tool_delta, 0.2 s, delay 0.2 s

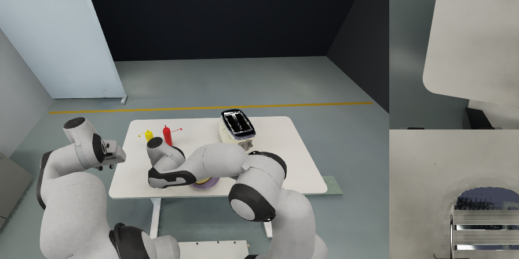R -180 888 486, 1 100 0, 45 0 89, 2. L -411 709 430, 0 100 -1, 98 0 18, 35. Camera 961, -1 74 68, 100 2 0

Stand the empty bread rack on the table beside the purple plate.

R510502515500501500498 L500500500500500500501
